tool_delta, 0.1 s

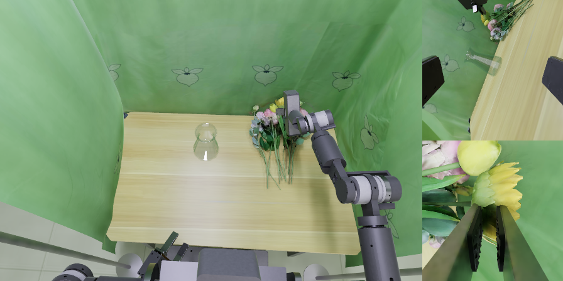R 323 1062 664, 9 72 69, -14 -68 72, 9. L -99 1122 140, 51 8 86, 34 90 -28, 86. Camera 1246, 1 90 43, 100 -1 0

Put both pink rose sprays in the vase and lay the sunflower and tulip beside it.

R500507488492500499497 L500500500500500500500
